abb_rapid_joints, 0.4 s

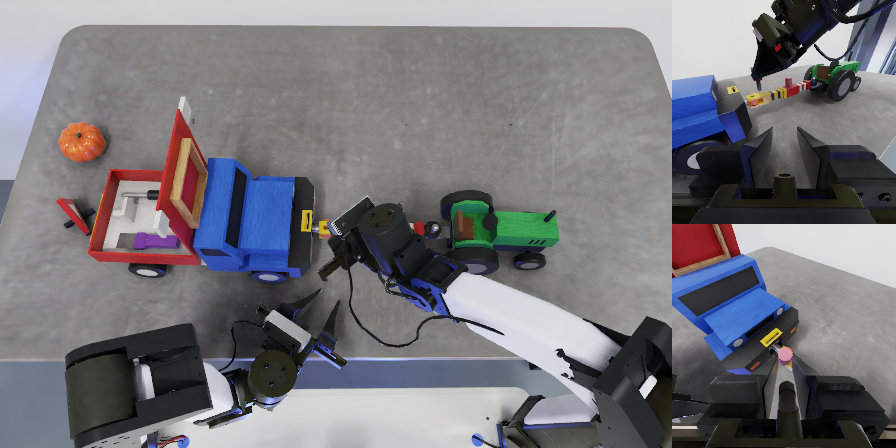R joints 44 87 48 3 3 2, 322 -15 117, 60 50 -62, 64 -77 -1, 17. L joints -72 108 16 76 -37 -6, 213 4 60, 81 -53 -26, -56 -83 -3, 34. Camera 9 -5 835, 41 -1 -91, -1 -100 1
T_ROB_R: MoveAbsJ [43.5,87.1,48.1,2.9,2.9,2.1], vmax, fine, tool0;
T_ROB_R: g_MoveTo 17.5;
T_ROB_L: MoveAbsJ [-71.6,107.9,16.1,76.3,-37.1,-6.3], vmax, fine, tool0;
T_ROB_L: g_MoveTo 33.9;

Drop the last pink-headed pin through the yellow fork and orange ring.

T_ROB_R: MoveAbsJ [43.5,89.1,49.6,3.6,2.9,1.9], vmax, fine, tool0;
T_ROB_R: g_MoveTo 0.0;
T_ROB_L: g_MoveTo 33.3;
